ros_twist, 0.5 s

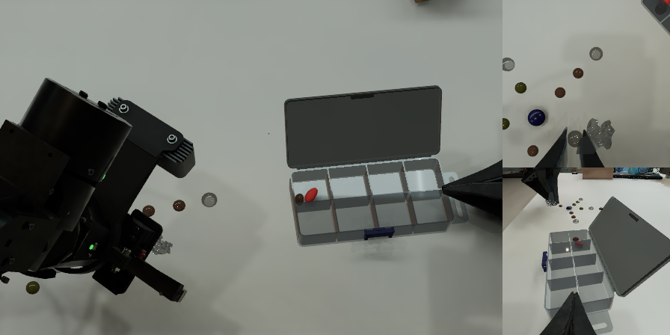R 354 -184 29, 9 97 -22, 100 -9 0, 0. L 308 93 34, 34 -27 -90, -60 -80 1, 12. Camera 5 0 695, 49 -1 -87, -1 -100 0

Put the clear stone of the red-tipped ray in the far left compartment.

right_twist: {linear: {x: 0.001, y: 0.001, z: 0.000}, angular: {x: -0.01, y: 0.00, z: 0.00}}
right_gripper: {position: 0.000}
left_twist: {linear: {x: 0.074, y: -0.221, z: 0.028}, angular: {x: 0.00, y: 0.00, z: 0.04}}
left_gripper: {position: 0.008}
